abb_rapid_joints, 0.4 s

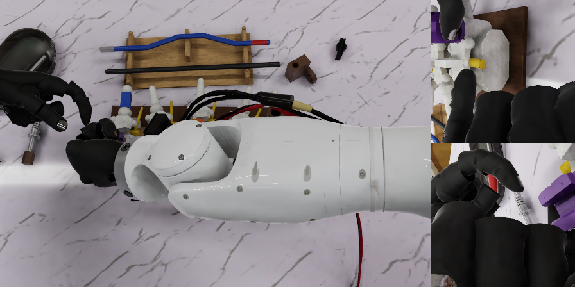R joints -31 -78 -12 -88 -99 -13 11, 381 173 89, 53 0 -85, -4 -100 -3, 24, tips -14 -121 208, -6 -152 199, -24 -125 103, -9 -127 94, 10 -120 89. L joints 57 -46 -55 -58 -8 -11 -68, 406 239 112, -59 -80 -10, 50 -27 -82, 43, tips -14 132 200, -7 180 194, -15 136 94, 0 135 82, 16 127 79. Camera 151 -2 700, 35 2 -93, 0 -100 -2
T_ROB_R: MoveAbsJ [-30.5,-78.1,-11.9,-88.2,-99.4,-12.5,11.3], vmax, fine, tool0;
T_ROB_R: g_MoveTo 24.1;
T_ROB_R: Set_thumb [-14.3,-121.4,208.2];
T_ROB_R: Set_index [-6.2,-152.5,198.9];
T_ROB_R: Set_middle [-24.2,-124.9,103.2];
T_ROB_R: Set_ring [-8.6,-126.9,94.0];
T_ROB_R: Set_little [9.8,-120.1,89.2];
T_ROB_L: MoveAbsJ [57.5,-45.7,-55.1,-58.4,-7.6,-10.9,-68.5], vmax, fine, tool0;
T_ROB_L: g_MoveTo 43.3;
T_ROB_L: Set_thumb [-14.3,132.1,200.4];
T_ROB_L: Set_index [-6.8,180.0,194.1];
T_ROB_L: Set_middle [-14.8,135.7,93.9];
T_ROB_L: Set_ring [0.3,135.5,82.4];
T_ROB_L: Set_little [15.9,126.5,79.4];

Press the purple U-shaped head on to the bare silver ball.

T_ROB_R: MoveAbsJ [-30.4,-78.4,-11.9,-86.7,-99.5,-12.4,10.3], vmax, fine, tool0;
T_ROB_R: g_MoveTo 10.3;
T_ROB_R: Set_thumb [-15.2,-121.8,208.2];
T_ROB_R: Set_index [-6.5,-153.0,199.2];
T_ROB_L: g_MoveTo 45.3;
T_ROB_L: Set_index [-6.7,179.9,194.0];
